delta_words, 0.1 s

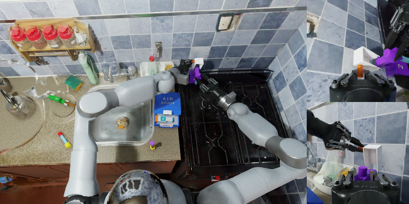R 237 990 638, -60 4 80, 80 0 60, 41. L 196 936 701, 57 42 71, 2 85 -52, 16. Camera 1143, -2 90 43, 100 2 0

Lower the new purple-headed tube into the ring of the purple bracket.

R up 2 away 1 tipaway 1 open 2 L right 0 tipaway 0 close 16
